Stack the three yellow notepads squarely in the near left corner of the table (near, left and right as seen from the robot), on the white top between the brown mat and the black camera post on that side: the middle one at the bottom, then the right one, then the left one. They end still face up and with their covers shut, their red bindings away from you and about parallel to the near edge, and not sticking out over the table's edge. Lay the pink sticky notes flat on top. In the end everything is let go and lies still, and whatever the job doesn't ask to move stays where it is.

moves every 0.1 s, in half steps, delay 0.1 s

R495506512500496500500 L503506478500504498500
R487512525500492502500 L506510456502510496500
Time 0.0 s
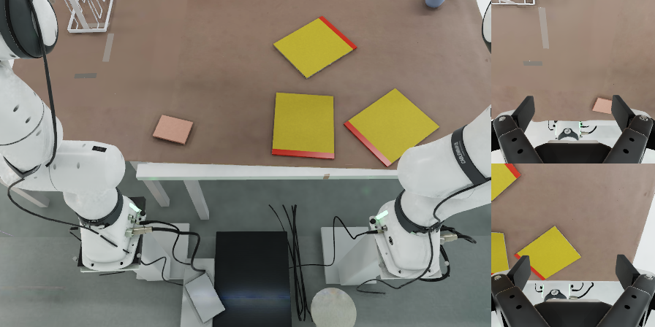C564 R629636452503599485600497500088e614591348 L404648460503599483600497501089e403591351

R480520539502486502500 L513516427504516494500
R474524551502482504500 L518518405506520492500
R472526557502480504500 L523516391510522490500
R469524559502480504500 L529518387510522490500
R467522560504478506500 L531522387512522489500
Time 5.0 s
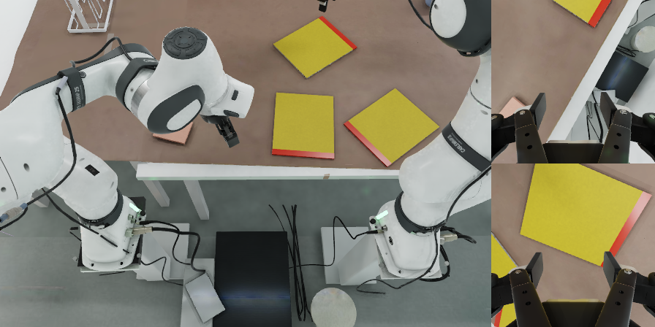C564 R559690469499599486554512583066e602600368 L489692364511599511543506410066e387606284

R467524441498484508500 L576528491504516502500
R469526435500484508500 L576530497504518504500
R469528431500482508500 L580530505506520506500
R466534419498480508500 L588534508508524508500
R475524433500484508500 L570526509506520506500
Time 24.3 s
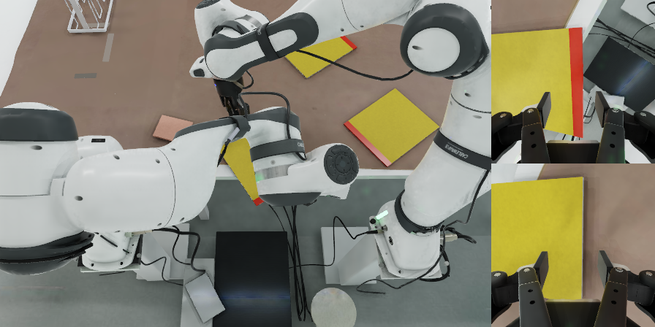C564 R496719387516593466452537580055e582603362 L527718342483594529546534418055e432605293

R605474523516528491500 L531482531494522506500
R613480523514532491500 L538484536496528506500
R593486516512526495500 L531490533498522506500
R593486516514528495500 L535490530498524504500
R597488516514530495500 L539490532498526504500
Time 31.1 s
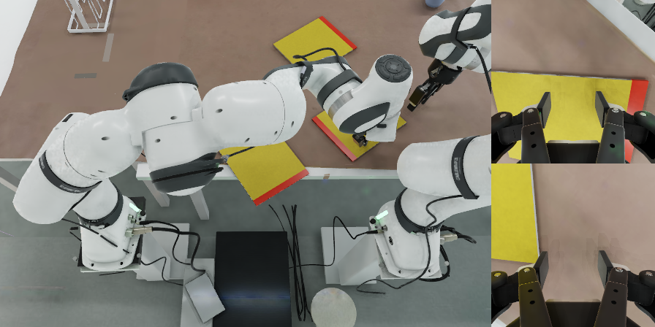C564 R625724405483598488579521558055e613588320 L588724377517598513421521443055e470626327

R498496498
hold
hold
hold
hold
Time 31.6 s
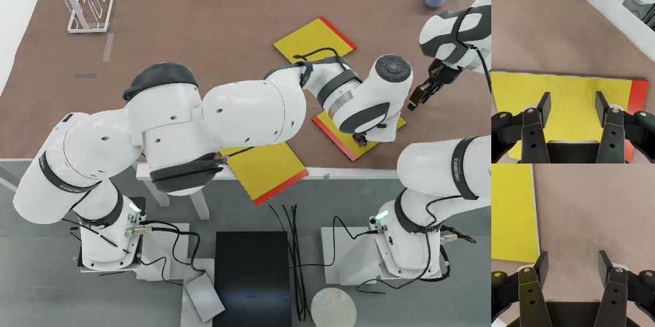C564 R625724405483598488579521558055e612588319 L588724377517598513421521443055e470626327

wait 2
R494492500 L492492498
R490486502 L488484501
R466476505 L466474503
R446468510 L442468507
R423472515 L416476510
R413480518 L404484510
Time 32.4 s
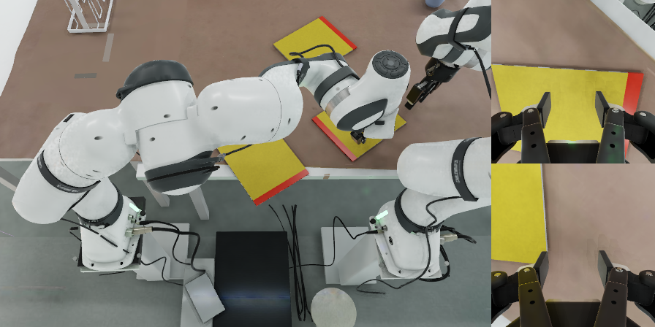C564 R622722405484598488579520557055e612588317 L585721379517598513422522441055e468623326

R413488518 L404492508
R431494515498502506500 L422498503502506504500
R440502513498504508500 L434504503502508504500
R447508514498504510500 L446508502504508504500
R449510516500504510500 L454512506504510504500
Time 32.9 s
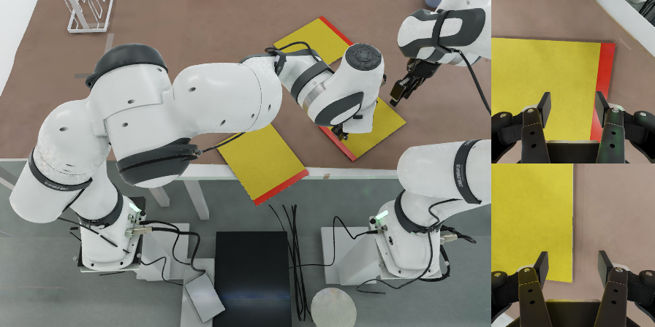C564 R611720406487598487579518558055e611589315 L573720380517598512424521439055e461614325

R453514516500504508500 L458512506504510504500
R457516516500502508500 L464508506504510502500
R461518516500502508500 L470506503504508502500
R465522516498504508500 L474506503504508502500
R467528515498504508500 L476510501504508504500
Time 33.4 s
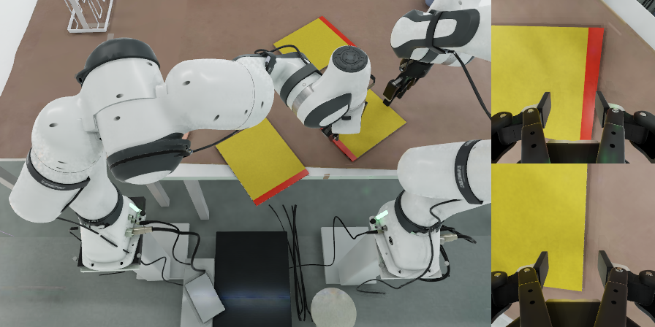C564 R606720406486598488579518558055e611589315 L568722381518598512424521439055e458612326

R469530517498504508500 L480512501504510504500
R471528515498504508500 L484508501504510504500
R475524515498502508500 L488504501504510502500
R477518515500502508500 L492500500504508502500
R477514515500502508500 L492500500504508502500
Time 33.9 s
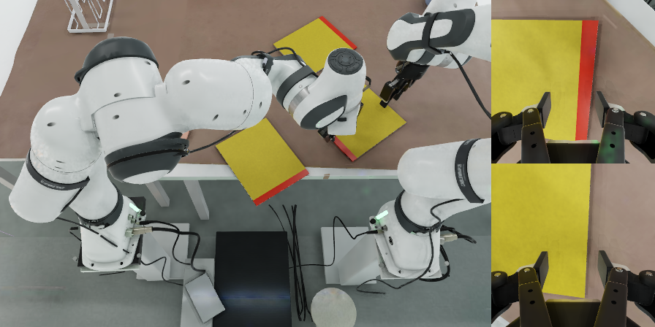C564 R605722407486598487579519558055e611588318 L566724381517598512423521439055e458611326

R477514515500502508500 L492498498504508502500
R477514513500502508500 L492498498504508502500
R483512513500502506500 L492498498504508502500
R490510508 L494498500
R496504508
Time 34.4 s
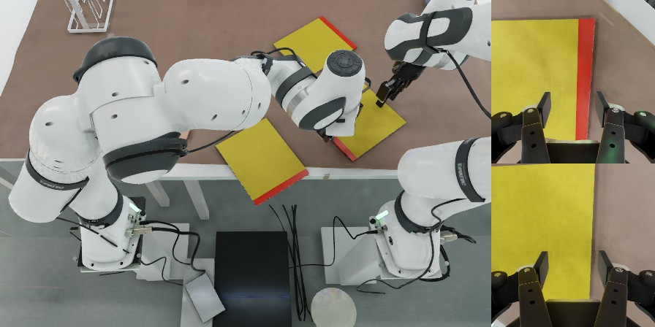C564 R602724408484598488580520557055e611588319 L565724381517598513421522442055e457611326

R498500506
R500496506
R500494506
R500496502
hold
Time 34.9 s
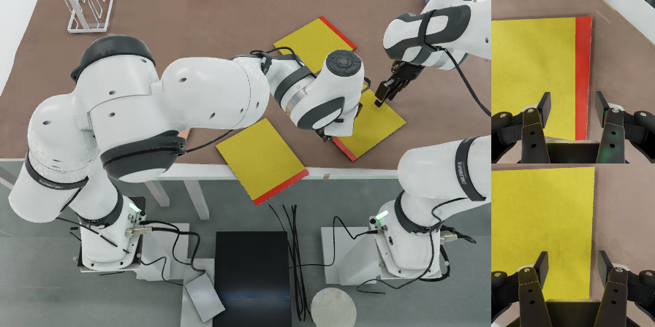C564 R602724409483598488580521557055e611588321 L565724381517598513421522443055e457610326

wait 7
R502504498 L502508502
R502514498 L502516502
R500524498 L502526504
R500532498 L502534504
R502532500 L504532506
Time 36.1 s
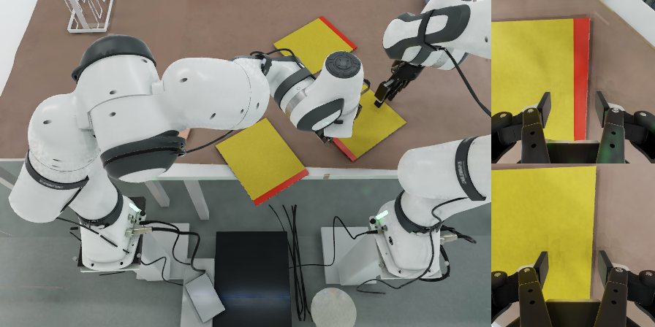C564 R602725408482598487579522557055e611588322 L564725381517598513421522443055e457610326

R500528500 L506528508
R500524500 L508524508
R500518500 L508518506
R496516498 L512518505
R494516496 L514516507
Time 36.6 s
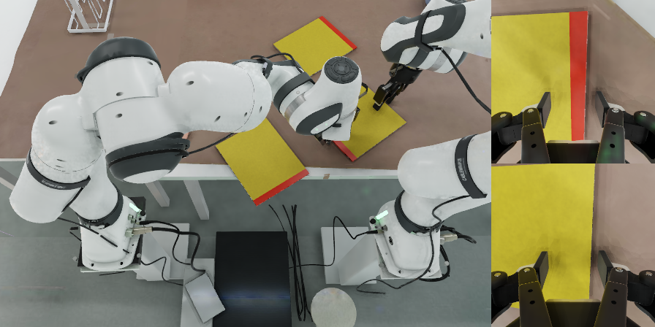C564 R602729408482597486579522557055e611588326 L564728381516598514420521443055e458612326

R490520492502500500500 L518518509
R488520491 L522518511
R485522487 L525518513
R485524485 L527522513500498498500
R485520483 L527524513
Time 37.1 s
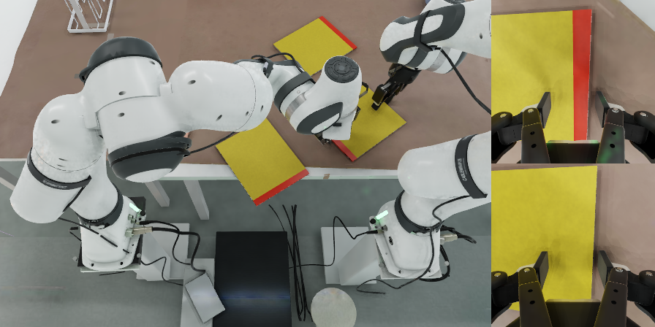C564 R601729408482597487579523556055e611588326 L565729382517598514420522444055e459612327

R485520479500500500500 L527528513
R483522477 L529530515500498496500
R481522473498500502500 L529530515
R479520471 L529528515
R477518467 L531528517
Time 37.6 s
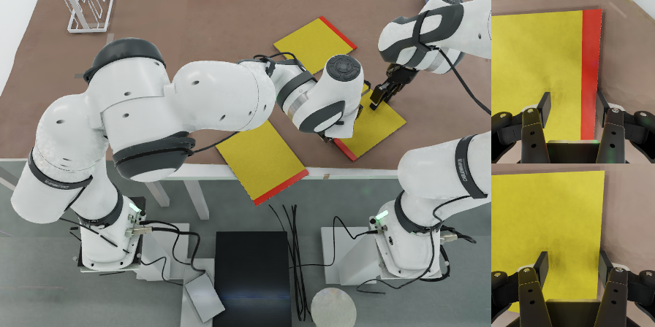C564 R599729408481597487579523556055e611588326 L567729384518597514421523444056e460613327

R474518465 L533526519502498496500
R472518463 L535524521
R472518463 L535522521
R472518463 L535520521
R472516463 L535520519
R472516463 L535518519
R472516463 L535518519
R472516463 L535518519
R472516463 L535518519
R472516463 L535516519
R500500500500500500500 L500500500500500500500
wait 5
